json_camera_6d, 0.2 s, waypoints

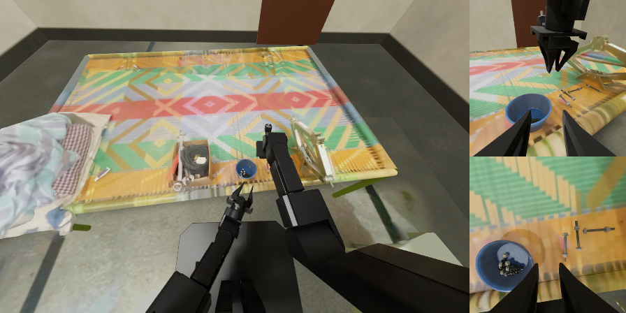R 135 -6 674, -2 29 96, 100 2 1, 22. L 52 122 604, 42 -79 45, 91 38 -18, 35. Base. Camera 699, 3 -49 -87
{"right": {"position": [0.135, -0.006, 0.674], "rotation": [0.017, -0.958, 0.286, 1.000, 0.022, 0.013], "gripper": 0.022}, "left": {"position": [0.052, 0.122, 0.604], "rotation": [0.027, -0.489, -0.872, 0.908, 0.376, -0.183], "gripper": 0.035}, "base": [0.000, 0.000, 0.000]}

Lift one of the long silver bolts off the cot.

{"right": {"position": [0.135, -0.006, 0.674], "rotation": [0.017, -0.958, 0.285, 1.000, 0.021, 0.013], "gripper": 0.022}, "left": {"position": [0.052, 0.122, 0.604], "rotation": [0.028, -0.488, -0.872, 0.909, 0.375, -0.181], "gripper": 0.035}, "base": [0.008, 0.001, 0.000]}
